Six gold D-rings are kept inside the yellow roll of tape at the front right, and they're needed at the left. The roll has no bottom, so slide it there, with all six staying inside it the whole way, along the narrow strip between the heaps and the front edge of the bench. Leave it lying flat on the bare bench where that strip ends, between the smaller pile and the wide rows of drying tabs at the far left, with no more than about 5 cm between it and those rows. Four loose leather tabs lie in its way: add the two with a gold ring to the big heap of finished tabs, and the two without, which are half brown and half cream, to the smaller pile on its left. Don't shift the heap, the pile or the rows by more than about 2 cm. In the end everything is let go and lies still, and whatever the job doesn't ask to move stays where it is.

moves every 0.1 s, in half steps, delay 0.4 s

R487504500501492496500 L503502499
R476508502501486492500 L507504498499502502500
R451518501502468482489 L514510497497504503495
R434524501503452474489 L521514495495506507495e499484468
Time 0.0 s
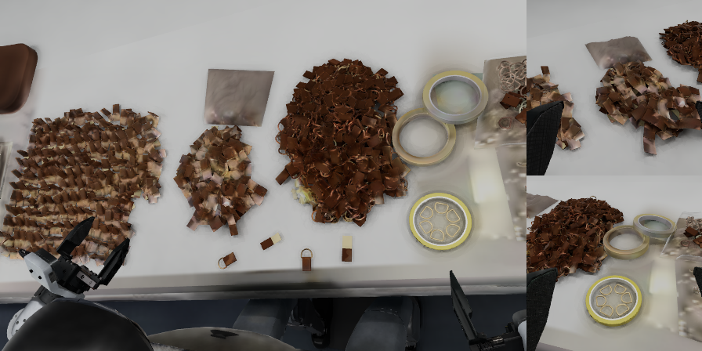C564 R515634259473528592596508526082e494635193 L377631277544526586589502455082e387640210

R423528500505438468488e516484491 L529522490492510510491e498478459
R423530500505432463493e532480495 L542522490492518510493
R424528498506426462490 L550524493490524516488
R428526499507426462493 L551532489485526518491
R435526497507428462491 L550536486481526523488e480468473
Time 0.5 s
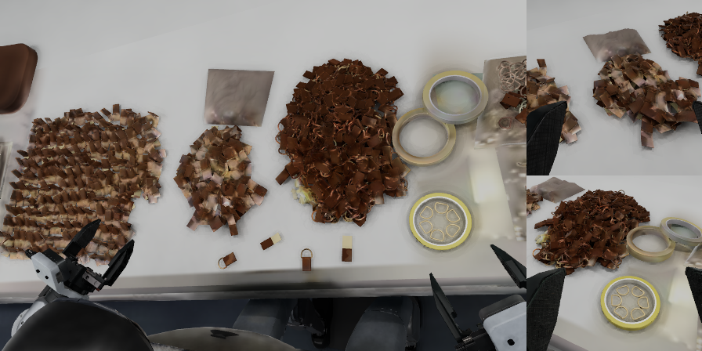C564 R506637260457530585589497546071e494635193 L379634276544530585589502454077e387639208

R437526496505428463494e555478531 L550536484481528523491e472464477
R440526495505428463491e560470535 L550532486482530521488
R440526495507428464494 L551530489484530520492
R441524498508430467492 L543534486481526523489
R444526494505428463494e547474569 L542534484479526522493
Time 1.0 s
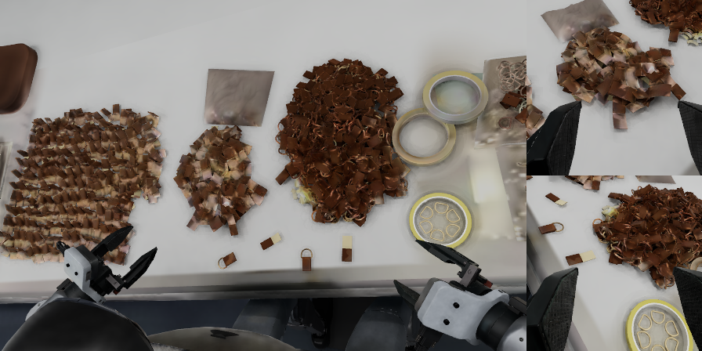C564 R492642260428544554547474584056e502632198 L389641273552546572579506439058e385635202

R447526493503428463492e546466577 L542534484479526522492e457470518
R446528491502428465494 L542536484479526522495e455470528
R443528492504430465495 L544538484480524520500
R446528491503428463500 L542538484480522518500
R448530490502428460500e497476612 L537542486482520519500
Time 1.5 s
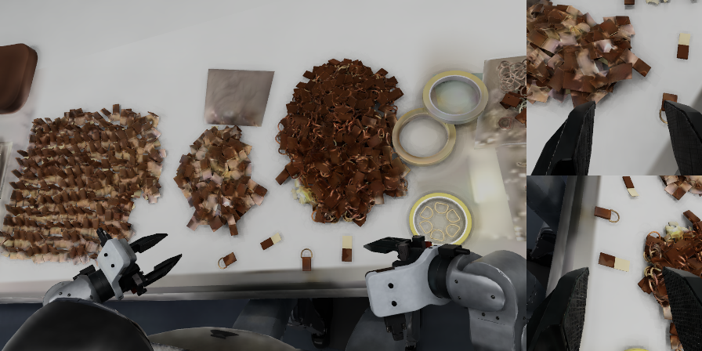C564 R480647261425565513486465592042e513628211 L399648271558564551562508422041e378629203

R448534490500430460500e484466618 L539544482482520515500
R447538487500432460500 L535540485485518512500
R442540489499432461500 L529540485486514510500
R446546491499436461500 L517538487488510508500
R453552495502440460500 L510538491491508507500e493492525
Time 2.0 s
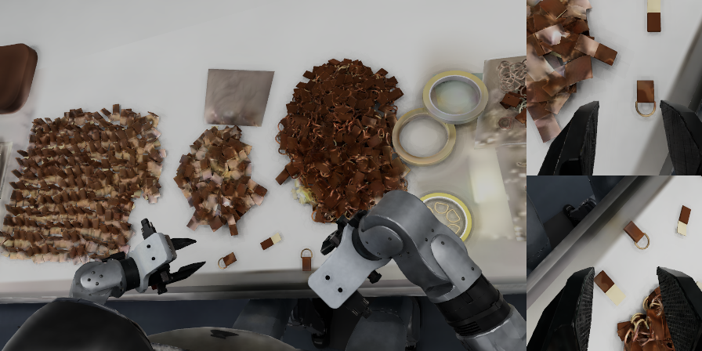C564 R467651262448584482430471565037e515623234 L408656268553579531545505411037e368622213

R466558500501454468500 L501532496496504505500e493490514
R479562505505466476500 L501524498
R492548510505482487500e464490523 L502514501
R499532515507492494500e482478519 L501508503
R503514510 L499502504
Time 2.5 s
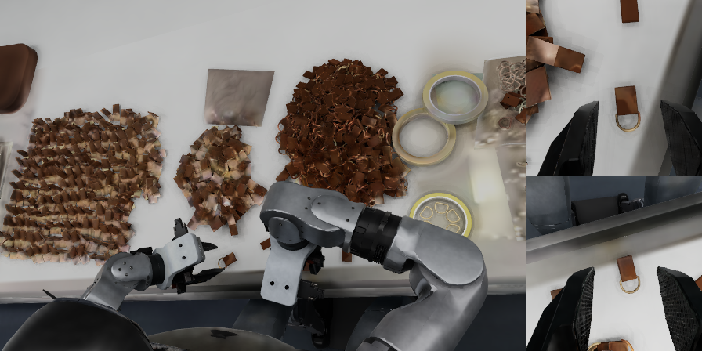C564 R452659261486593465402493520037e502618258 L413665266549585519536500407037e365621222

R497504503 L498500506
R495494507 L497498508
R495492509 L497498508
R495490509 L498498506
R495490509 L498498506
